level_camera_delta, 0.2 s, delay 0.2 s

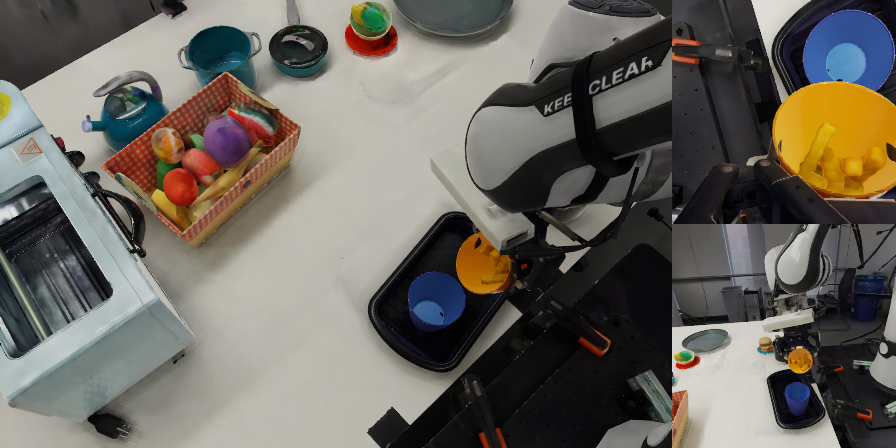R 202 629 257, -6 96 -29, -38 24 89, 72. Camera 766, 0 89 45, 100 1 0

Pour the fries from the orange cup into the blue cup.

R506531490500500489460
